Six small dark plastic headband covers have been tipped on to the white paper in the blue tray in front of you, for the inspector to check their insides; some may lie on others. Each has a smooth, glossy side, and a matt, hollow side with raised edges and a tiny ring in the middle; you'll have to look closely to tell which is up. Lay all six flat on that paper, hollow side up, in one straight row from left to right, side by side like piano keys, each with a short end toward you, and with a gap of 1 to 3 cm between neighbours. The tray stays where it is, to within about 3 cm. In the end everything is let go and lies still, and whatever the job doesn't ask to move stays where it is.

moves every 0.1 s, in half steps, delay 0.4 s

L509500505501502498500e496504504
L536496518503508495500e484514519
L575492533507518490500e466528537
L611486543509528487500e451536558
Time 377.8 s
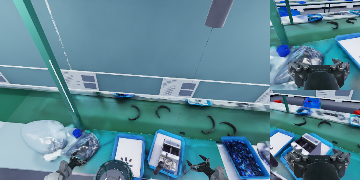C545 R608751338473558577594500533103e597715197 L413786354528556578594501465102e400741206

L635482544510536485500e439542577
L654478537509542487500e430542594
L663482524508546488500e423536611
L663486506506550492500e423524622
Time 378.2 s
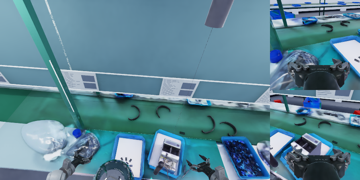C545 R608751338473558577594500533103e597715197 L424785358538552576590498457102e395745211

L649498488504552497500e422510631
L629510471503550504500e426492633
L599526460499548511500e431472628
L568540454498542517500e437458620
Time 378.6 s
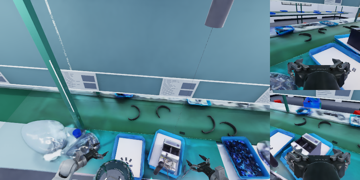C545 R608751338473558577594500533103e597715197 L456780365564543563572494431102e381752231

L535552457498536521500e446444607
L507560459495530522500e453436593
L482560469495524524500e461434577
L467556477495518522500e470438559
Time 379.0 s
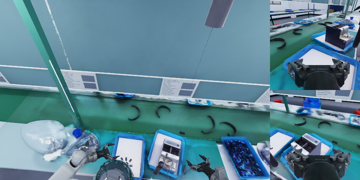C545 R608751338473558577594500533103e597715197 L480783358581546537543497410102e366749258

L461546485495512520500e477444542
L465536489495508515500e484458528
L476522495498504508500e491474513
L490510497e496488504
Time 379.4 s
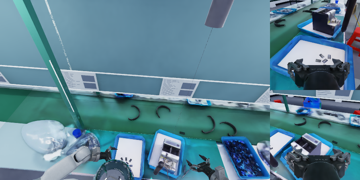C545 R608751338473558577594500533103e597715197 L482793351579558521525500403102e357738275

hold
hold
hold
hold
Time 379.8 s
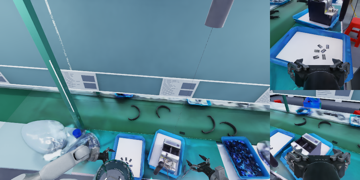C545 R608751338473558577594500533103e597715197 L475800349573567514519500402102e353729281

L520514492497498510460
L539530484496496521460
L555526476496498516460
L548524480497498514460
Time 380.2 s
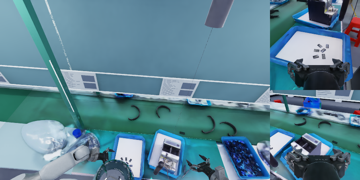C545 R608751338473558577594500533103e597715197 L475801349573567514519500402102e354730281

L537524485498498513465e499440618
L523526485497500514478e503426623
L520526488497500514492
L519524489498502513500
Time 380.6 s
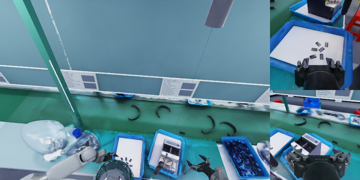C545 R608751338473558577594500533103e597715197 L482807346564575514522500402055e359738287

L512512490499502506500
L502504496
hold
hold
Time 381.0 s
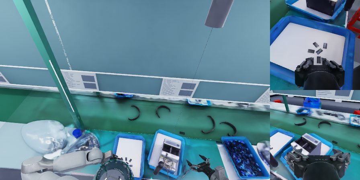C545 R608751338473558577594500533103e597715197 L488811344557581514524500403027e360728307

hold
L499506497
L499510497500502500500
L498514499500504500500
L498514499e503482520
L499508502e504478522
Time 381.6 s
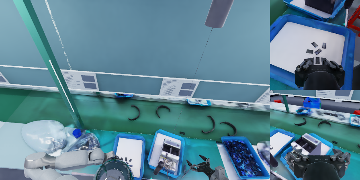C545 R608751338473558577594500533103e597715197 L488812343556582513523500403027e362726312

L499506502
L500506500
L500506500
L499508502e505486516
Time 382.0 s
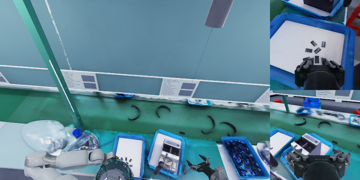C545 R608751338473558577594500533103e597715197 L488815343556582512522500402027e362725314

L500510500e505484521
L500500500
L500500500500500500500
hold
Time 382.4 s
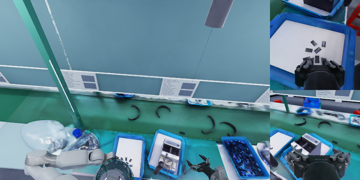C545 R608751338473558577594500533103e597715197 L488815343557581512522500402027e362723315

hold
L500504500
L500508500
L500506500500500500482
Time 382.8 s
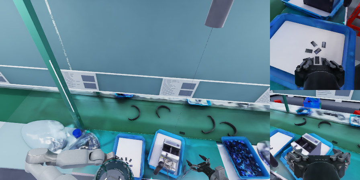C545 R608751338473558577594500533103e597715197 L489815343557581512521500402027e363721317

L498506499500500500482
L496506500499500502488e504486511
L496504500e504486511
L495504502
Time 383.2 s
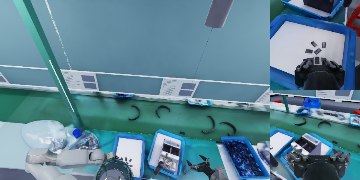C545 R608751338473558577594500533103e597715197 L489815343557581513521500402024e363721317

L497504501
L497504501500500500505
L497504501
L496504500
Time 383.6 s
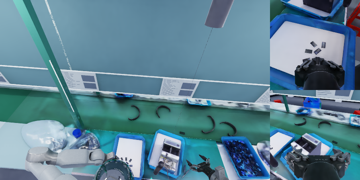C545 R608751338473558577594500533103e597715197 L489815343557581512521500402013e363720319

L496504500
L496504500
L496484503
L498464504
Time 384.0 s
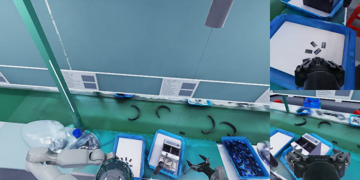C545 R608751338473558577594500533103e597715197 L489815343558581512521500402013e363720318

L505464516498486508500
L512476524496472516500
L520484531494464521500e568464604
L514490539492458525500e586468609
L512492560490442529500
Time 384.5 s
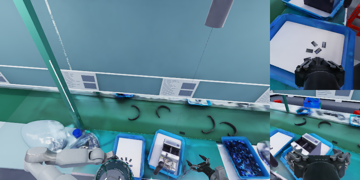C545 R608751338473558577594500533103e597715197 L488813344555583513524499403013e364718320

L516494571486432527500
L526494599489418517500e611498578
L530498618494408508500e603496563
L524504629518414496500
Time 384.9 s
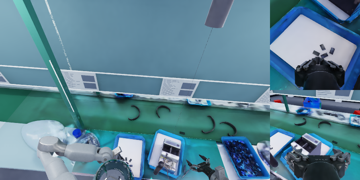C545 R608751338473558577594500533103e597715197 L490811350535591520552499415013e377716336

L524510626539426489500
L518520583543450490500
L517518564543468495500
L506522528523486498500e542500515
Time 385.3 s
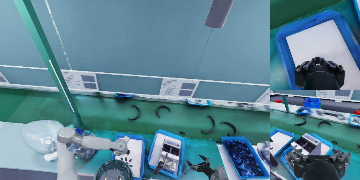C545 R608751338473558577594500533103e597715197 L495810370512595529592501460013e397718350

L500520504e521480513
L495504509502500501514
L498500504500500500513
L498500499500500500510
